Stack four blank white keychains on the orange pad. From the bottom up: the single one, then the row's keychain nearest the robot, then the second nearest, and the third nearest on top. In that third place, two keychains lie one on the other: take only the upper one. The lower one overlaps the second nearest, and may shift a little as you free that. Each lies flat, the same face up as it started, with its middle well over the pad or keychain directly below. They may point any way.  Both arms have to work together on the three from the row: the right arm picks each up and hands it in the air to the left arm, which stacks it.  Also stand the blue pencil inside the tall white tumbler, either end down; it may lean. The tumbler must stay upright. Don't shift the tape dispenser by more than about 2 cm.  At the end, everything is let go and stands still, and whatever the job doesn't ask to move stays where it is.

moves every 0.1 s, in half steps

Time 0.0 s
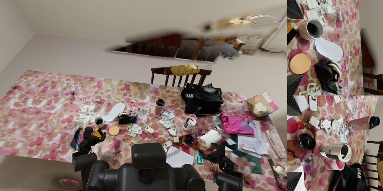C555 R623782345471560575593498537108e598746223 L428781374520557580597501476108e435772253

R492504501498492496460 L514504501498506504460
R484508500495486494460 L528506503497514506460
R470520499491470487460 L561512506495530515460
R458528498486458481460 L585520509492540521467
R444536500482446478460e587448527 L611530509489552525483
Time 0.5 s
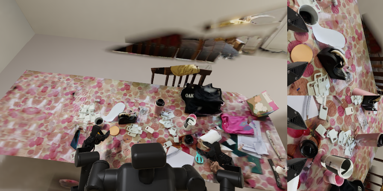C555 R616786346461568562580492559056e607741226 L442784375530563572588511454062e425768257

R438540500479438474466 L626530511487560530492
R434544499479434472478 L630530511487562531500
R434542499479434474491 L630528513489562531500
R433542497479434474500 L630528513489564529500
R436542499479434472500 L626528515489564531500
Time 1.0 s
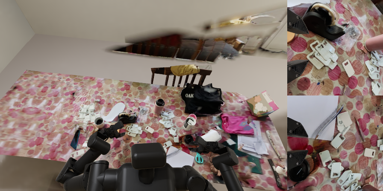C555 R599796346456587523532491594029e630728245 L475792378543580543547521414057e406757289

R438544498481434474500 L622526517489562533500
R442544500486434477500 L622524517489562533500
R450550499490436483500 L621524522491562533500
R456554499493436489500 L619526522493560531500
R468552497495444492500 L605534527493556529500
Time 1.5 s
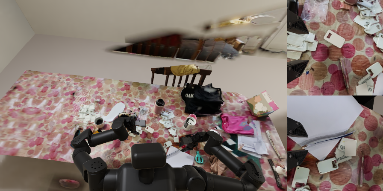C555 R585808346465593493475499597029e642714277 L506800380535593512489516402057e418744328

R478548498498450496500 L594544531493552529500
R487536495498466496500 L574556539493546527500
R497528492498478496500 L564562540493542525500
R497516492498488498500 L546560539494534521500
R502508496 L540554536496530517500
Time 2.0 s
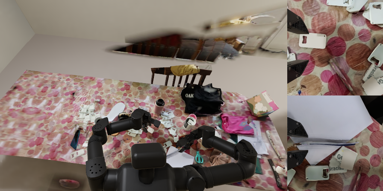C555 R582814346470594484453500588029e641703297 L525813388517598495450504413057e443737344

L525540526495520513500
L516526518497512510500
L505512510498506504500
L500504504
hold
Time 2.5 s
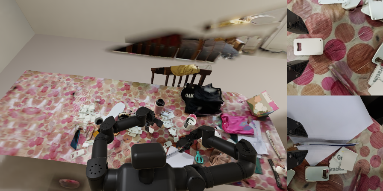C555 R582815345470594484453500588029e641703297 L528818391511599492443500418057e453736346

hold
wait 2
R500506498 L500508500
R499512494500502500500 L502516500500498500500
R501522490 L504532498500496500500
R501530488500502500500 L506542495
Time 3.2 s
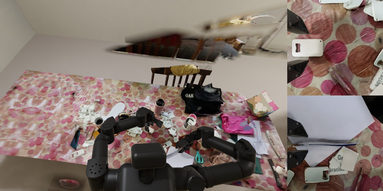C555 R582818345469594485455499589029e641703298 L528822392512599493444500417057e455738345

R501532492 L501538494500498502500
R503530494 L502530496
R501522494 L502518498
R502514496 L502510496
R500506498498500500471 L502504498500500500472
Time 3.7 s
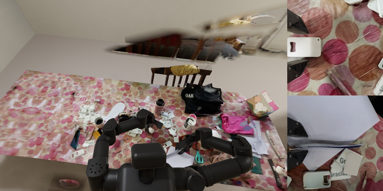C555 R582823344470594485455500589024e639702303 L528827391511599493445500416054e456740344

R500502500498500500471 L502502498500500500472
R500500500500500500480 L502502498500500500479
R500500500500500500490 L502502498500500500488
R500500500500500500490 L502502498500500500488
R500500500500500500490 L502502498500500500488
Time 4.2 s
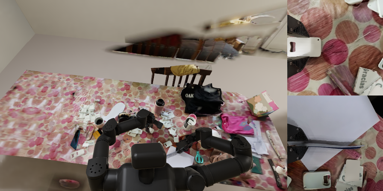C555 R582823344469594484455500589010e639702303 L528827391511599493445500416042e456740344

R500492500 L502494498
R500482500 L502486498
R500462504504500498490 L490470497500496500490
R503446508506498495490 L476456500500490500490
R504420524513496489490 L451446495500480498490
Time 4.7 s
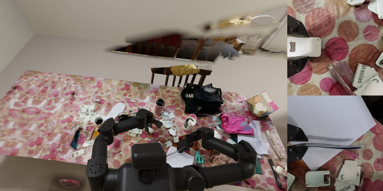C555 R584815344474595485454502589010e642704295 L525821390511599493450499413042e451739344

R510404537520494482490 L432442489502474498490
R512384553531490473490 L406450486502464500490
R518378560537488466490 L396458483500460500490
R518374560538488464490 L384472486500456498490
R522374560536486460490 L383480492500454498490
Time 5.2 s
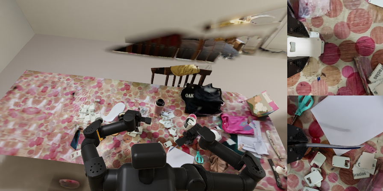C555 R591788356505599509445495583010e643710282 L499811387513599498483500401042e428739338

R522374558536486460490 L379492494500454500490
R524374560538486458490 L379494498500454500490
R526380560536486458490 L381502500500458498490
R528382559534484458490 L388506504500462498490
R535398571534486460490 L396514503500468500490
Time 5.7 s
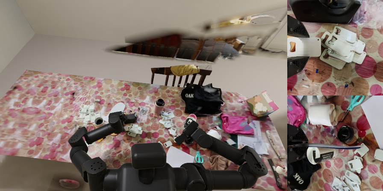C555 R599758371537583541433494574010e643704288 L469812387513599503520500402042e412740327

R540416578532488462490 L404518506500474500490
R554444591529490465490 L418520504500480500490
R561462602527490467490 L426518506500486500490
R560484592519492472490 L450514503500492498490
R553494581515494474490 L464508504500492500490
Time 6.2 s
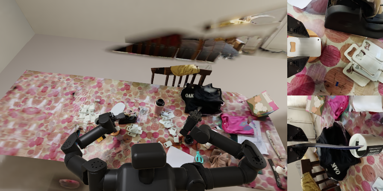C555 R612746395553557563425497566010e642699294 L452817388513599504533500406042e405741319

R538498558512496483490 L484502504
R526502538507498489490 L492500503
R514500517503500494490 L496498502
R504500504 L496498502
L496498502
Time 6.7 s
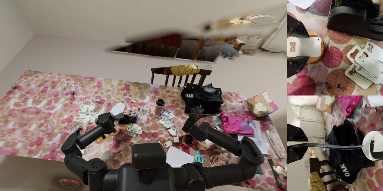C555 R617746402556550566424500564010e641698297 L451817388512599504534500406042e405742318

L498498502
L498496502
L498496502
L498496502
L498496502
L498496502
L498498502
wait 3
R500512496 L498504502
R499522492 L498510502
R499550488 L500520500
R499570486 L504528500
R494594484 L504526498
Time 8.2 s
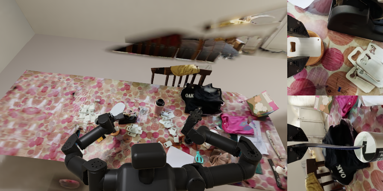C555 R617755400556549567424499565010e640699299 L451820389512599505534500406042e405743318

R493602487 L502522498
R495606488 L504514500
R497606488 L504508500
R497596490 L504502500500500498515
R499588490 L502500500500500500515
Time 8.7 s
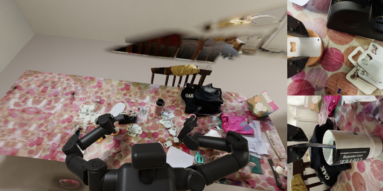C555 R615778398556549567424499565010e636702310 L451823389512599505535500406047e406744317

R499568494 L502502500500500500513
R501552494 L502502498500502500506
R502530498 L502494498
R500518500 L502488498
R500508502500500500530 L500474496502496498500
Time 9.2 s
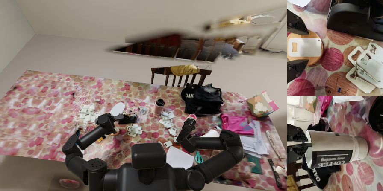C555 R615788397556550566424500565012e633705316 L451821389513599505535500406056e405744316

R500504504500500500530 L499466494504494496500
R502500504500500500525 L499464488513486489500
R502500502500500500510 L500468482518478482500
R499494494 L499478470524468475500
R495488488 L499486468531462471500
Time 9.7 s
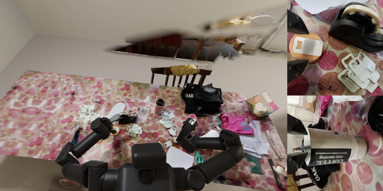C555 R614788397556550566423500564038e633705316 L450812387524594526553510416056e402749301

R479480476498500502500 L498494458531458467500
R468474467498500504500 L499496456531458465500
R449482453491502511481 L497496456531456465500
R434492441484504516481 L495496454531456467500
R417506436478506522485 L493496456531456467500
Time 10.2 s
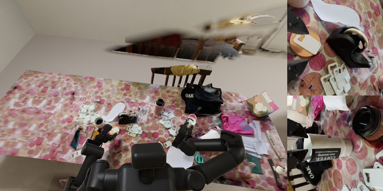C555 R603785384553561559426500567023e634704315 L450808379532571563582512445056e417765261

R407522433473508527494 L491496457531456467500
R400532430469506531500 L492500459525460469500
R398534432469506531500 L494502462521466474500
R396540444471504531480e467502548 L495502474516476482500
R391546457471502531480e463508548 L496506480509484487500e506474461
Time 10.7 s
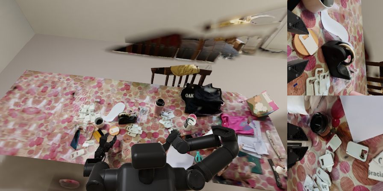C555 R578795367536587535430500572007e627705324 L449806373524548585596501472056e442764235

R391550473471502531487 L497504490503492494500e466478481
R388554485473500531500 L501508492
R389558495473500531500 L506504497
R387562496473500531500 L504502498e466488500
R401554500477502527500 L504502498e458486500
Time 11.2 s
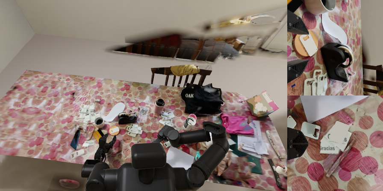C555 R550809363511599510431500572000e619714332 L448806372523546586597500475056e436761233

R415548499478502522500 L504506496
R440534502486502518500 L506506497
R460524502491500511500 L504504498
R482512502494500505500 L504502500e478492502
R494504503 Le478492502
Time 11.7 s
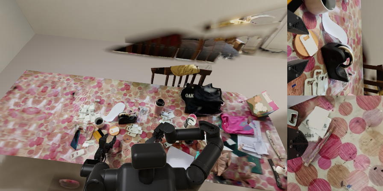C555 R539816362500600500431500572000e614720335 L448806372523547585597500474056e432760233

L504504498
L504504496
L504504498
hold
hold
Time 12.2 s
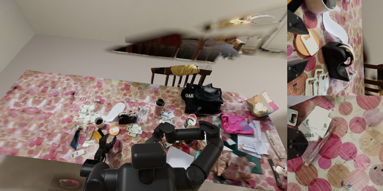C555 R539816362500600500431500572000e614720335 L449806372523547585597500474056e431759233

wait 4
R502510502
R504520502
R508536501
R508548499
R508542497
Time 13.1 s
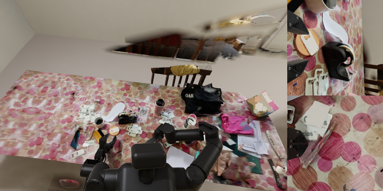C555 R540823363500600500431500572000e614722335 L449806372523547585597500474056e431759233

R504530496
R500516500
R500510498
R502506498
R504506496
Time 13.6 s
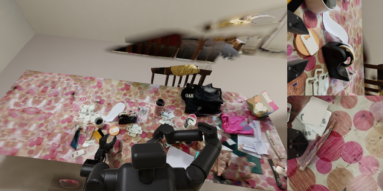C555 R540826363500600500431500572000e613724335 L449806372523547585597500474056e431759233

R504504496
R502504496
R502504496
R502504496
R502504496
R502504496
R502504496
R502504496
R502504496
R502504496
R502504496
R503502494
R505502491
R511502487500506500500
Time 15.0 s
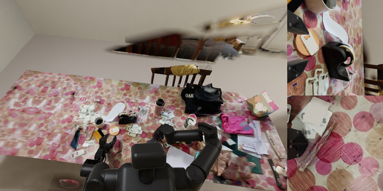C555 R540826363500600500432500573000e613724334 L449806372523547585597500474056e431759233

R516500484500510500500
R518500480498514500500
R518500478498518500500
R518500480500520500500
R518500480500518500500
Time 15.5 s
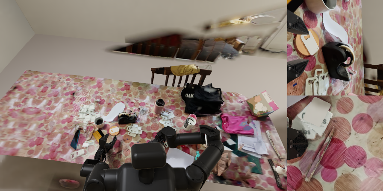C555 R545826359500600500443500582000e617725331 L449806372523547585597500474056e431759233

R516500482500518500500
R516502484498516500500
R513502487498512500500
R509500489500508500500
R505500491
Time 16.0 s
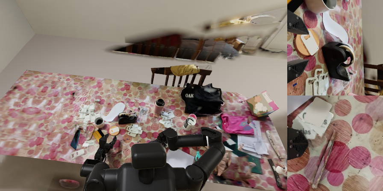C555 R548826357500600501452499588000e619727329 L449806372523547585597500474056e431759233

R501500494
hold
hold
R500492498
R500484498
R501470488500508500500
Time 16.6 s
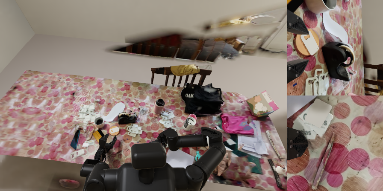C555 R548824355500600500454500589000e619727328 L449806372523547585597500474056e431759233

R500460476500514500500
R496466444500520500500
R498476418500528500500
R495492394498526502500
R490502388498522502500
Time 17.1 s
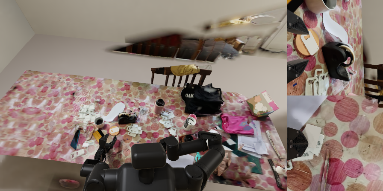C555 R549818340500600502474498596000e619732324 L449806372523547585597500474056e431759233

R494514400495514507500
R497514434496510498500
R502516439497514494500e479604414
R499528448499512494500e476590424
R500540440498510496500e482574427
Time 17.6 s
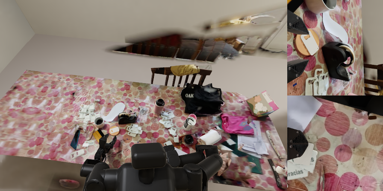C555 R548821329499600502482498598000e619747312 L449806372523547585597500474056e431759233

R501540454496506496500e492548441
R503530476
R501510510
R503504514
R504502520
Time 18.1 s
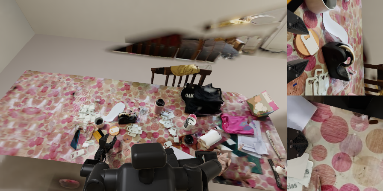C555 R548825326500600500483500599000e618753305 L449806372523547585597500474056e431759233

R506502519
R506502517e505500487
R507502513e505502485
R506502503
R504502502
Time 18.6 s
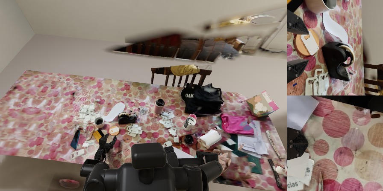C555 R548825329500600500483500599000e618753303 L449806372523547585597500474056e431759233

R504502502
R504502502
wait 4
R502496498
R502488498
R502476502500498500500
R501464508
